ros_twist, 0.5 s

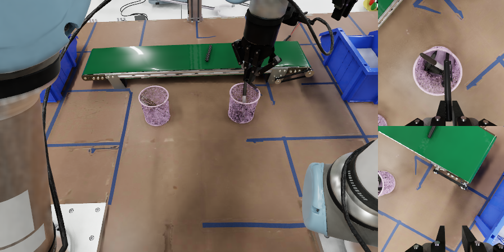R 480 -355 294, 4 2 -100, 51 -86 0, 23. L 386 -130 176, -5 5 -100, -70 -71 0, 10. Camera -123 23 614, 63 1 -78, -1 -100 -3

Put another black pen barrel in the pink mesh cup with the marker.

right_twist: {linear: {x: 0.000, y: 0.000, z: 0.000}, angular: {x: 0.00, y: 0.00, z: 0.00}}
right_gripper: {position: 0.022}
left_twist: {linear: {x: 0.014, y: -0.013, z: -0.050}, angular: {x: 0.20, y: 0.20, z: 0.00}}
left_gripper: {position: 0.000}
